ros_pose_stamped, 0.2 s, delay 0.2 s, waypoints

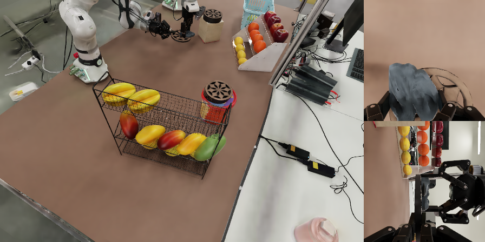R 265 -55 140, 100 7 -1, 1 1 100, 11. L 344 -20 146, 1 -1 -100, 8 -100 1, 75. Camera 855 -1143 871, -23 54 -81, 88 47 6
right_pose: {position: {x: 0.2653, y: -0.0547, z: 0.1400}, orientation: {x: 0.482, y: 0.521, z: 0.514, w: 0.481}}
right_gripper: {position: 0.0106}
left_pose: {position: {x: 0.3435, y: -0.0197, z: 0.1462}, orientation: {x: 0.999, y: 0.040, z: 0.004, w: 0.005}}
left_gripper: {position: 0.0746}

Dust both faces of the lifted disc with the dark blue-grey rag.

right_pose: {position: {x: 0.2660, y: -0.0567, z: 0.1401}, orientation: {x: 0.483, y: 0.516, z: 0.517, w: 0.483}}
right_gripper: {position: 0.0000}
left_pose: {position: {x: 0.3321, y: -0.0230, z: 0.1382}, orientation: {x: 1.000, y: 0.029, z: -0.002, w: 0.002}}
left_gripper: {position: 0.0349}
